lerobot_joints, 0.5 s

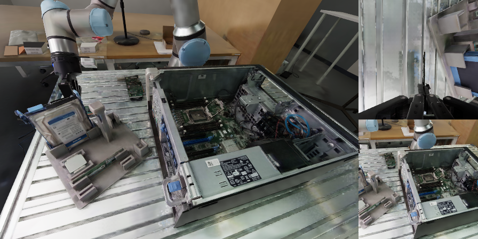R joints -9 -69 129 -143 -51 -11, 462 231 31, 0 64 -77, 0 77 64, 2. Camera 270 684 415, -28 -63 -72, -95 29 12
{"j1.pos": -9.3, "j2.pos": -69.1, "j3.pos": 129.2, "j4.pos": -143.2, "j5.pos": -51.2, "j6.pos": -10.7, "grip.pos": 2}

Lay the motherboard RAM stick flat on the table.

{"j1.pos": -9.6, "j2.pos": -68.8, "j3.pos": 129.4, "j4.pos": -143.4, "j5.pos": -51.2, "j6.pos": -11.1, "grip.pos": 20}
